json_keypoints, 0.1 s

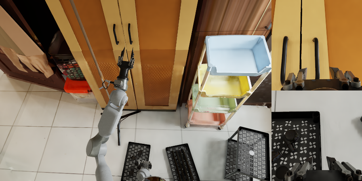R 395 75 88, 53 -5 -84, -11 -99 -1, 29. L 808 164 1045, 90 -16 41, -17 -99 0, 48. Camera -6 -2 1839, 55 11 -83, 7 -99 -9
{"right": {"points": [331.1, 80.3, 189.0, 397.8, 99.0, 87.9, 392.2, 50.0, 87.2]}, "left": {"points": [700.0, 183.2, 996.4, 802.1, 130.9, 1045.3, 813.8, 198.0, 1045.3]}}

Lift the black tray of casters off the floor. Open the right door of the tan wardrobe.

{"right": {"points": [338.6, 75.2, 151.3, 405.1, 92.7, 49.9, 399.5, 43.6, 49.8]}, "left": {"points": [733.2, 179.3, 1011.3, 836.5, 133.7, 1060.3, 845.8, 187.2, 1060.2]}}
